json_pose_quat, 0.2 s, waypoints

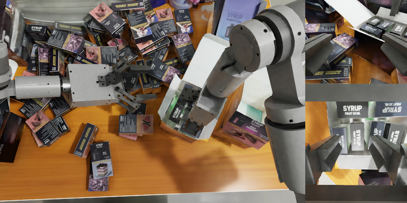R 485 -207 137, -1 -1 -100, 87 -48 -1, 42. L 575 -94 132, 17 -90 -40, -98 -19 1, 67. Camera 353 -82 728, 28 -3 -96, -2 -100 2
{"right": {"position": [0.485, -0.207, 0.137], "rotation": [0.001, 0.861, 0.508, -0.008], "gripper": 0.042}, "left": {"position": [0.575, -0.094, 0.132], "rotation": [0.351, 0.648, -0.530, 0.419], "gripper": 0.067}}

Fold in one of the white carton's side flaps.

{"right": {"position": [0.487, -0.207, 0.159], "rotation": [0.001, 0.863, 0.505, -0.004], "gripper": 0.049}, "left": {"position": [0.574, -0.094, 0.132], "rotation": [0.351, 0.651, -0.526, 0.419], "gripper": 0.068}}
